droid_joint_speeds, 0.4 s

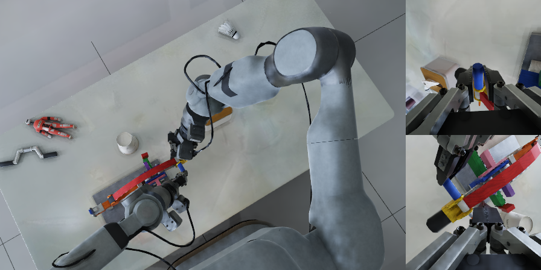R joints 41 67 -120 93 22 22 -16, 391 -21 176, -11 50 -86, 53 76 37, 0. L joints 16 -47 62 -115 57 1 45, 331 -32 138, 29 -47 -83, -4 86 -51, 13. Camera 143 0 1365, 21 -12 -97, -48 -88 0

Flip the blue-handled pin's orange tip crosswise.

[-0.03, 0.03, 0.05, -0.09, -0.72, 0.24, 0.18, 1.00, 0.00, 0.00, 0.00, 0.00, 0.00, 0.00, 0.00, 1.00]
